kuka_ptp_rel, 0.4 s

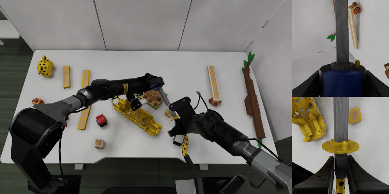R joints 39 77 -47 -4 47 12, 227 -137 161, 29 19 -94, 50 -87 -2, 15. L joints -28 110 -67 74 -41 51, 378 -47 199, 32 -88 -34, 7 38 -92, 52. Camera 4 -2 856, 43 -1 -90, 2 -100 2

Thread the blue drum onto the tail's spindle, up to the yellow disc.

R: PTP_REL {A1 -0.01, A2 0.00, A3 0.00, A4 -0.01, A5 0.00, A6 -0.05}
R: GRIP(0.0)
L: PTP_REL {A1 -1.51, A2 -0.50, A3 1.70, A4 -2.72, A5 0.75, A6 2.31}
L: GRIP(11.2)
